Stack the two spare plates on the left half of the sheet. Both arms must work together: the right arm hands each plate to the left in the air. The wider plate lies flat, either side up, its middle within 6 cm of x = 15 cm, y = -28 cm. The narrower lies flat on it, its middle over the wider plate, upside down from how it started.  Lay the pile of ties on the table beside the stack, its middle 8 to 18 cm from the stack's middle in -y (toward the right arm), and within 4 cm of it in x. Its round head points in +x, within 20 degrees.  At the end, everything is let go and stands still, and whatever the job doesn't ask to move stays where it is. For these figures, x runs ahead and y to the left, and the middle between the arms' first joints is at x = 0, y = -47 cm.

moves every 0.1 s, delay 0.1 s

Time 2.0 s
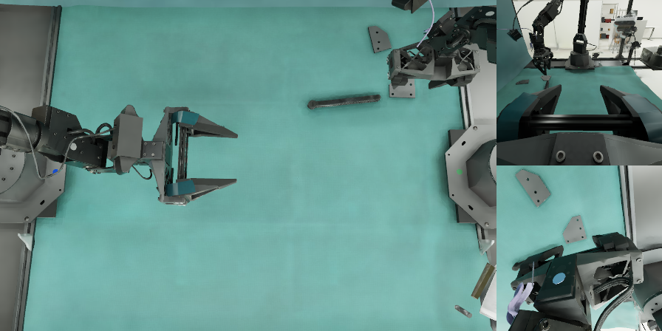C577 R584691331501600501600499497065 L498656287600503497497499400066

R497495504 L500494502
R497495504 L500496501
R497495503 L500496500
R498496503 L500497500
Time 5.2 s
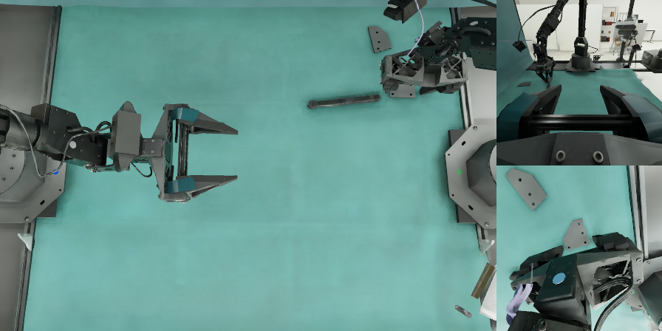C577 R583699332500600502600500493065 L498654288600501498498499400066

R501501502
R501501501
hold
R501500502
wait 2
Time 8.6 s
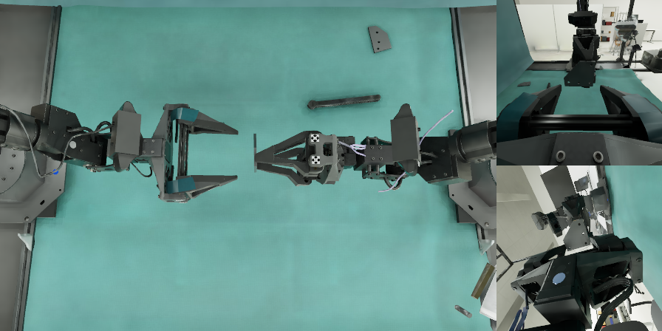C577 R505652285400501502501600500054 L498654288600501498498499400066

R497492494500498503490
R498494495
R498497497
R499497498
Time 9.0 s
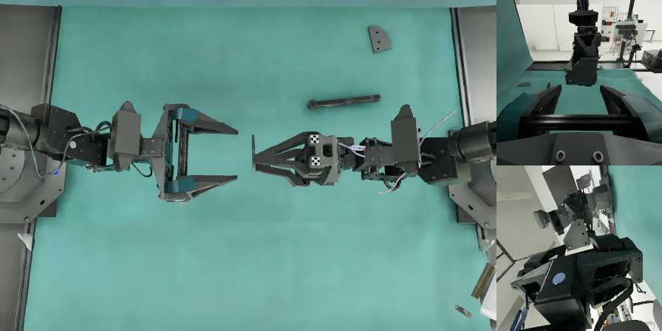C577 R504650284400499501499600500054 L498654288600501498498499400066

hold
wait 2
L506499499
L511498499502500500500
L513497499
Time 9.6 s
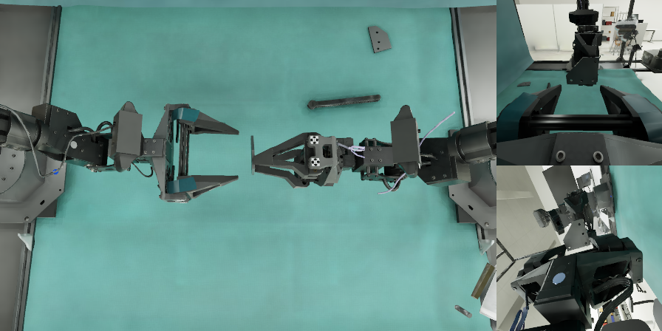C577 R504650283400499501499600500054 L499654288600501498498499400066

L513498499
L508498499
L504498499
L502498499
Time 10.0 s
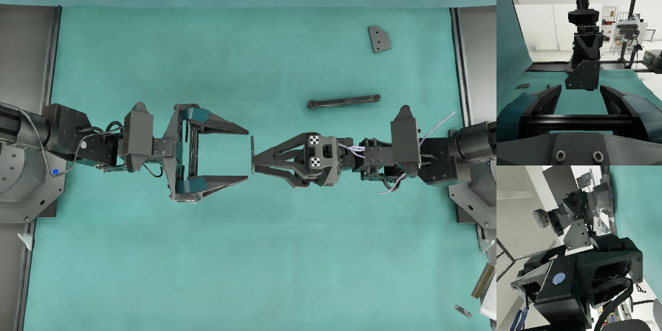C577 R504650283400499501499600500054 L502654288600501498498500400066

L502498499
L502498499
L501498499
L501498499
hold
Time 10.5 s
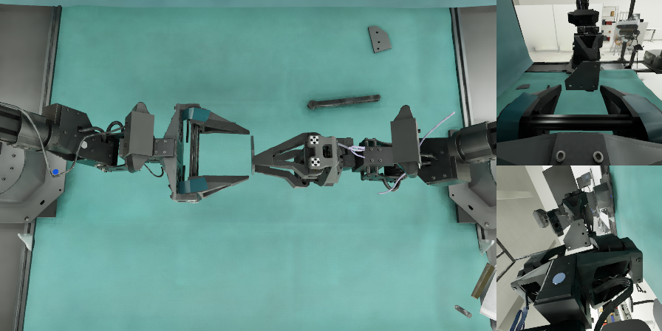C577 R504650283400499501499600500054 L503654288600501498498500400066

L504499499
L507499498
L508501498
L508501499
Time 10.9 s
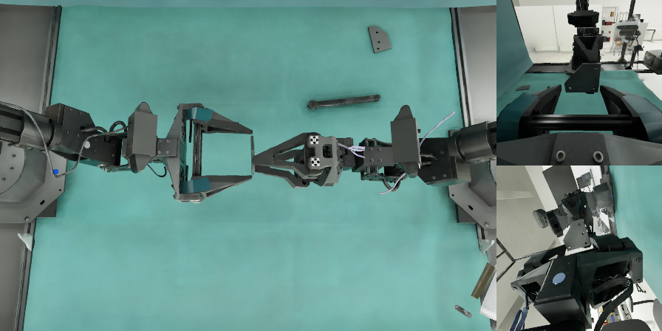C577 R504650283400499501499600500054 L504653288600500498498501400066

L505501499
L502501499
hold
hold
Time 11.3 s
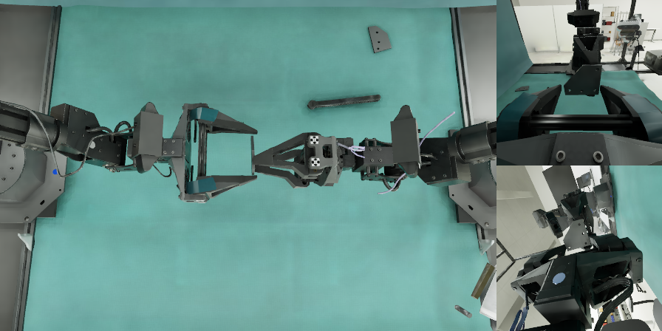C577 R504650283400499501499600500054 L506654288600501498498501400066

hold
L500500499499500500460
L500500499500500500460
L500500500500500500460
L500500500500500500460
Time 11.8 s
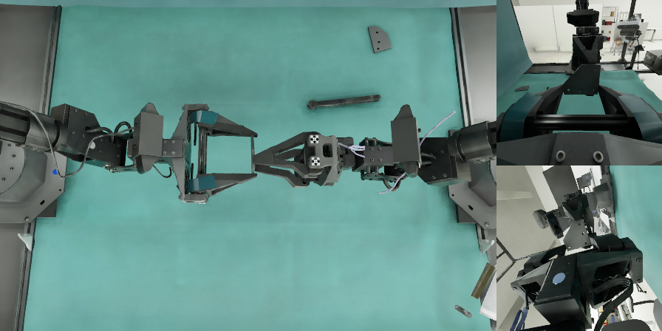C577 R504650284400499501499600500054 L506654288600501498498501400058

L500500500499500500460
hold
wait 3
R500501499500500500514
R500501500500500500512
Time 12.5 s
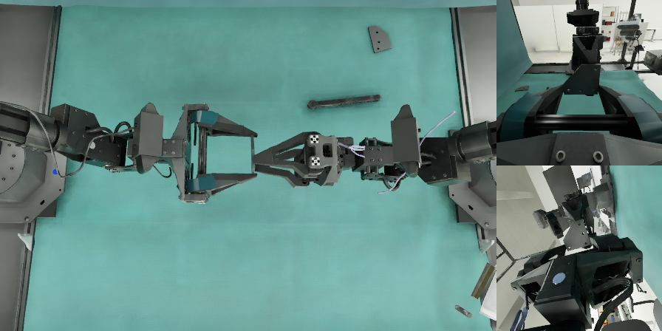C577 R504650284400499501499600500054 L506654288600501498498501400058

R500500499500500500511
hold
hold
hold
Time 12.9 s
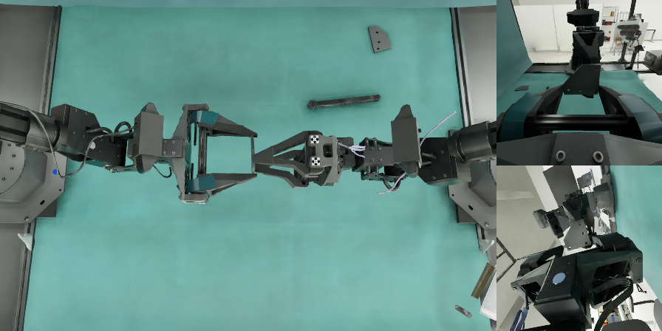C577 R504649283400499501499600500065 L506654288600501498498500400058

hold
R517502503501500498500 L487505505500499506490
R535504505503499497500 L474508510500498512490
R549515525510504489500 L465515518500496522490
R553525544517508481500 L462520527499493529490
R551533560520512474500 L461525531498491533490
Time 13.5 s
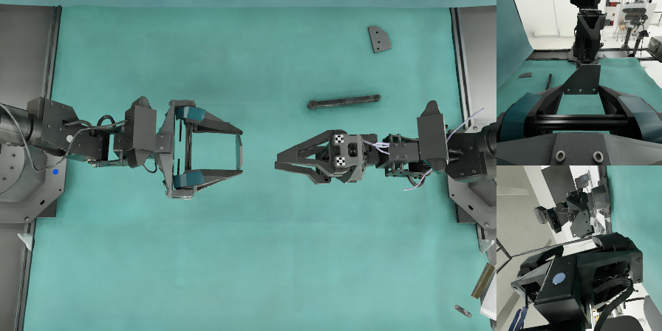C577 R517651289400507504508599511065 L497658292597523501501500400058

R550538564520513470500 L461525531497491534490
R549541564518512467500 L462526531496491534490
R549541563516512465500 L463525531496490534490
R550541563513512464500 L466521531496490533490
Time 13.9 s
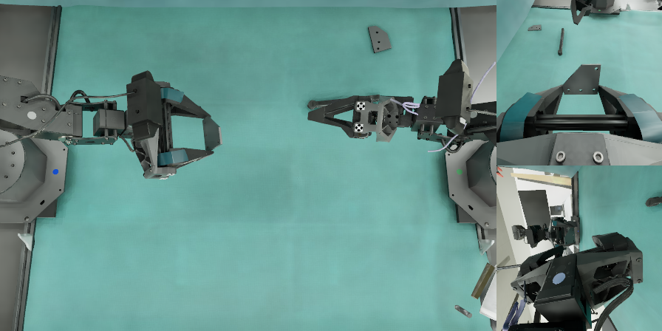C577 R533661311410538524544585530065 L484668302578561509512499401058

R550540562510512464500 L466520530494489532490
R549537562507512464500 L466519530493489532490
R547534563505511464500 L466520529492488532490
R547535562501511464500 L465523529491488533490
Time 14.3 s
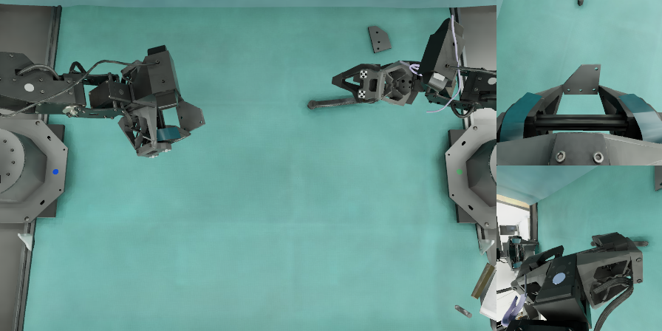C577 R547672329433564539575559531065 L474675311552585512524499403058

R548536562498510464500 L465523529490487532490
R549536561495509464500 L465527529488486531490
R549534561494508465500 L465530528487486531490
R540529549493506472500 L475532519491490521490
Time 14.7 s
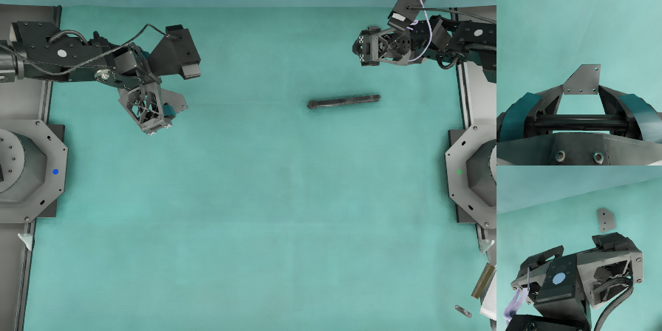C577 R565684354475586544596517521065 L460685322509600504541500409058

R532523538494505479500 L486531511495494511490
R519514520496503488500 L495520504498498504490
R510509509498502494500 L498509502
R505505503 L497503501
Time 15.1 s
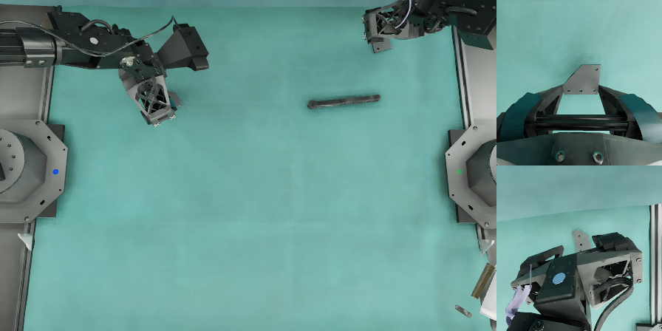C577 R572689362491591541598502518065 L458693324500600500545500411058

R504505502 L497501501
R504505501 L497501501
R504505501 L497501501
R503503501 L497501501
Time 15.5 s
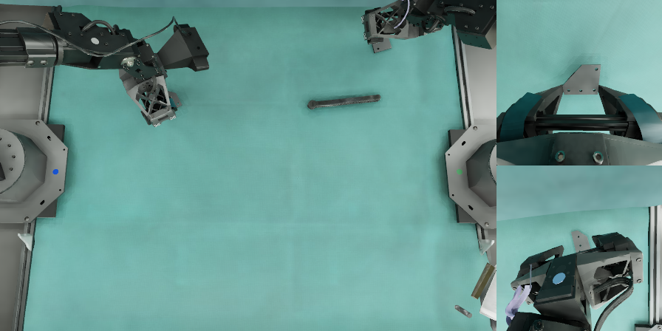C577 R573689363492591540598500518065 L458693325500600500545500411058

R502502501 L497501500
L498501500
L498501499
L498501499
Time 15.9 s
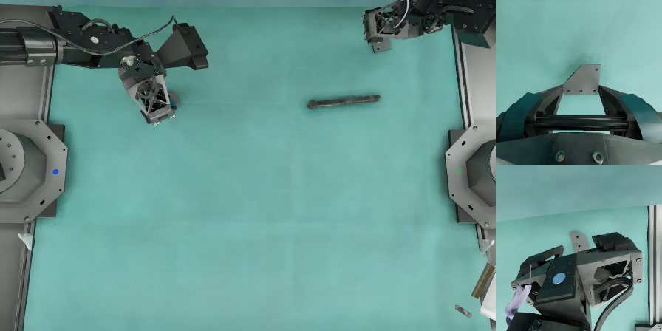C577 R573690363493591540599500517065 L458693325500600500546500411058

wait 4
R501507498500501500491 L499506500
R502513497500501500491 L498512499
R502518497500500500494 L499514500
R503522495 L500512500
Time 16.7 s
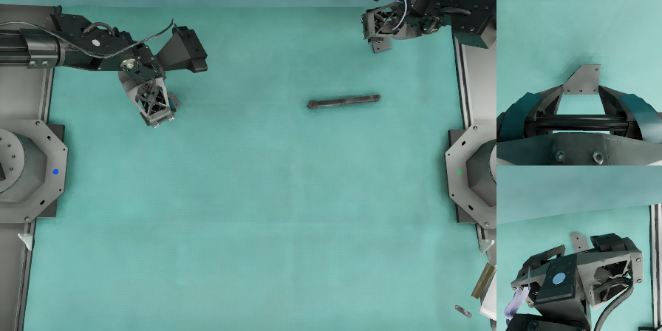C577 R573692364493591541599501515057 L457695325500600500546500411058

R502519495 L500510500
R503516495 L501508501
R503513496 L502505501
R503511497 L501502501
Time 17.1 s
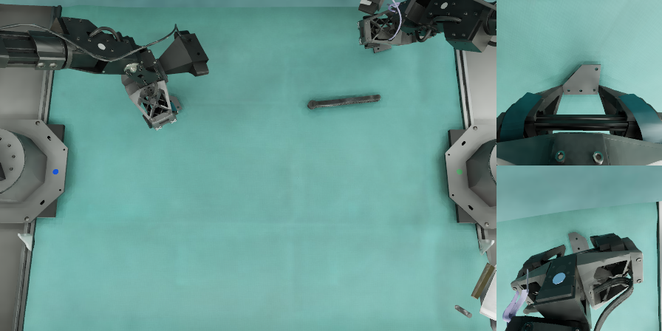C577 R573697364493591541599501516056 L457699325499600500546500411058

R503508496
R503506496
R504504496
R504504496
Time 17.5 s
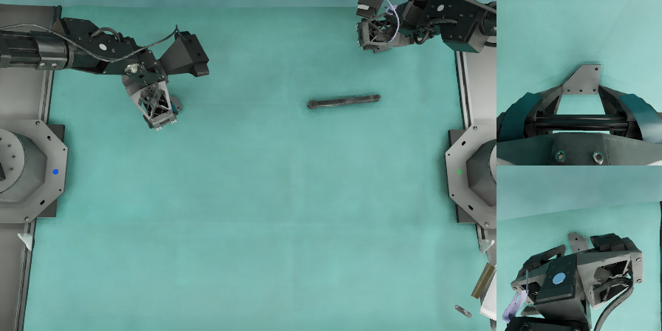C577 R572698364493591541599501516056 L457699325499600500546500411058

R504503496
R504503496
R503503496
R502502497
R501501498
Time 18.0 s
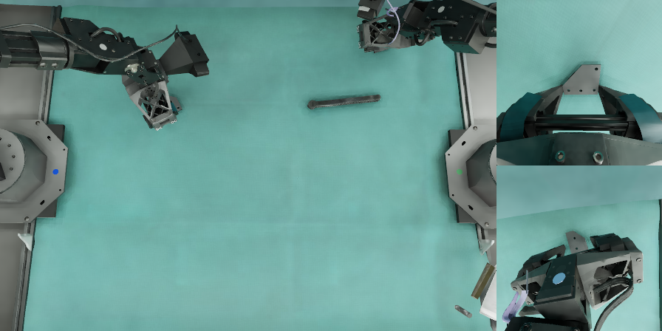C577 R573699363493591540599501516056 L457699325499600500546500411058

hold
hold
R500501499500500500460 L501500500500500500514
R500501499500500500460 L501500500500500500508
R501500499499500500460 L501499500500500500507
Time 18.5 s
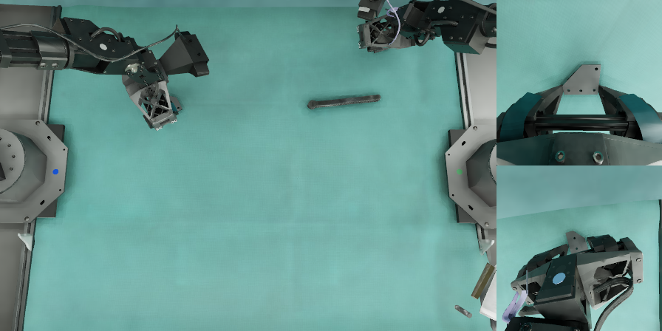C577 R573699363493591540599500516041 L457699325499600500546500411061

R500500499499501500463
R500501499499501500463
R500501499500500500463
R500490499 L500493500
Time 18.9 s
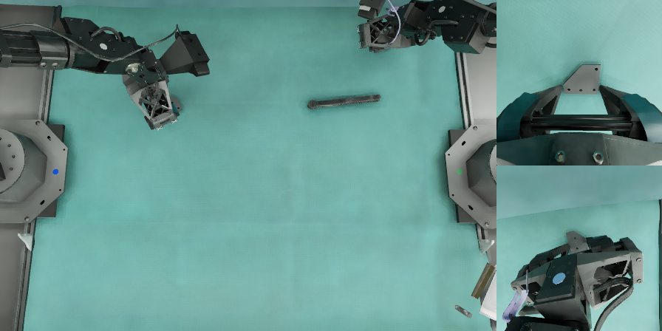C577 R573699363493591540599501516037 L457699325499600500546500411064

R500481499501500499490 L500485499
R488461489506493504490 L505467496503502495500
R474445480511485510490 L511451493505504490500
R459449465515475517490 L521453485509508480500
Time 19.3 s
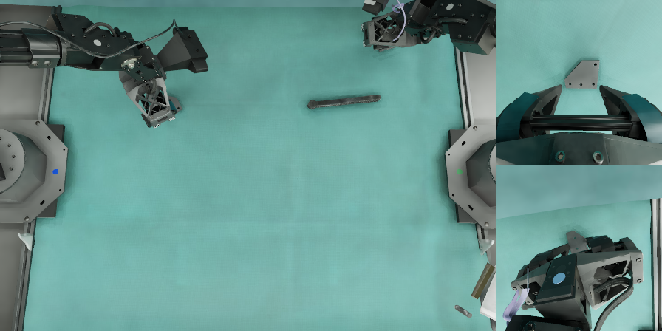C577 R573693361491590542598501518037 L457693325501600501545500411064

R452460455516468521490 L528462477511512474500
R448468451518465524490 L530472471511513471500
R448470450519465526490 L530476470511513470500
R449471449520466527490 L529478470510513469500
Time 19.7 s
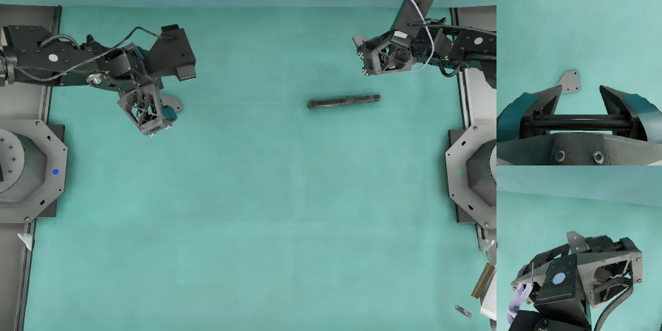C577 R558680346455576547583516553037 L467680318531594511534500406064

R449470448521468527490 L529477471509512468500
R449470448521472529490 L529477471507511468500
R450469448520474530490 L529477471507511468500
R451471447519477530490 L528478470506511468500
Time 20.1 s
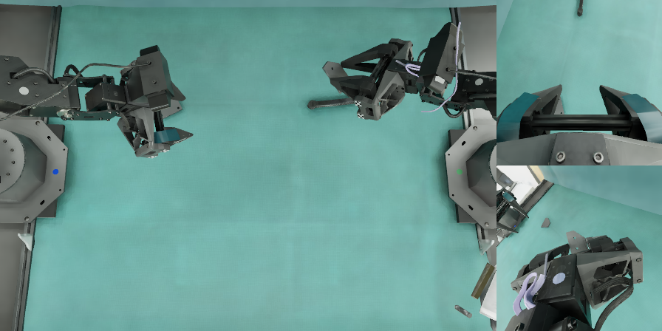C577 R540670328419544538550519584037 L478671309566574513520499402064

R452472446519479530490 L528477470505510468500
R451472443517481532490 L528477470504509468500
R451469443516482533490 L528479470503509468500
R448465443515484535490 L527480470502508468500
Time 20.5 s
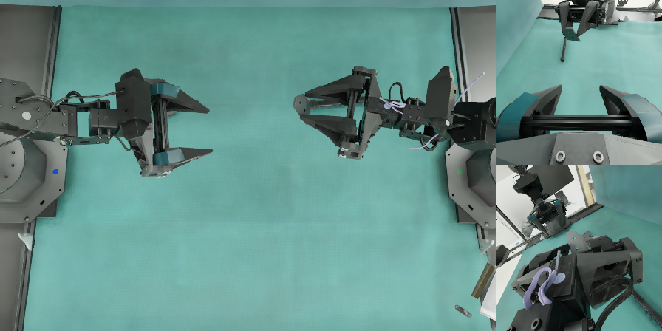C577 R523662309402506520521512597037 L488662299591542507509499400064

R448465442513486536490 L526480470501508468500
R459471451509489531490 L520484475501507474500
R469477461506493525490 L514488480500505480500
R483484479503497515490 L508493488500503489500
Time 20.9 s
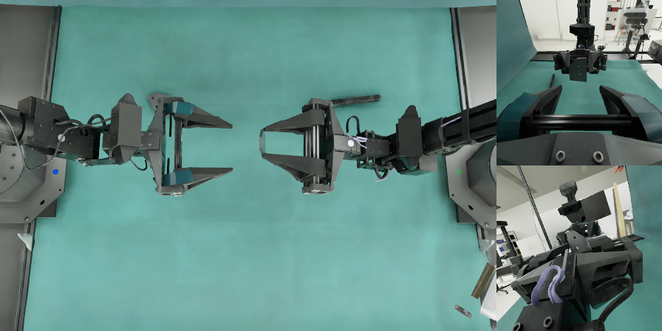C577 R507654291405469503503503600037 L497656291600508500500500400064

R492489490502499508490 L504496492499502495500
R497491496501500504490 L501498495
R498493497501500503490 L501499496
R499493496501499503490 L500500496
